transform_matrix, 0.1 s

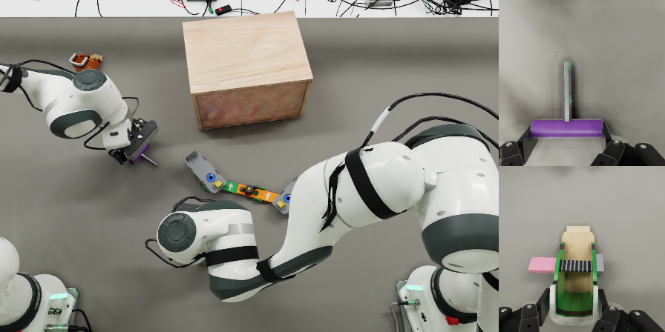R 109 102 59, 7 -1 -100, -15 -99 0, 57. L 435 314 6, -5 -5 -100, -82 57 1, 72. Camera -60 -3 1028, 40 -3 -92, -3 -100 2
right matrix: 0.987 -0.146 0.068 0.109 -0.145 -0.989 -0.014 0.102 0.070 0.004 -0.998 0.059; gripper: 0.057
left matrix: -0.563 -0.825 -0.047 0.435 -0.823 0.565 -0.054 0.314 0.071 0.008 -0.997 0.006; gripper: 0.072

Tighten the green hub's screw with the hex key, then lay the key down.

right matrix: 0.987 -0.146 0.068 0.108 -0.145 -0.989 -0.015 0.101 0.069 0.005 -0.998 0.061; gripper: 0.016
left matrix: -0.572 -0.820 -0.038 0.435 -0.818 0.573 -0.046 0.315 0.059 0.005 -0.998 0.008; gripper: 0.087
